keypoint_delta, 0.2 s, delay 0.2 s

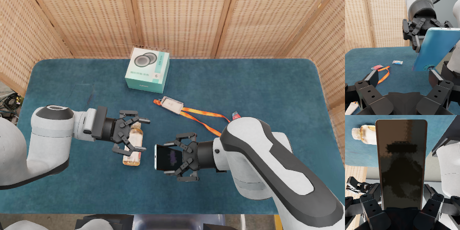R -13 663 119, -88 47 1, 2 4 -100, 72. L -85 686 199, 97 22 -9, -9 0 -100, 85. Camera 908, 0 93 37, 100 0 0

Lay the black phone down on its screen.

R534529545481427478470422557 L534543506505446498507446498
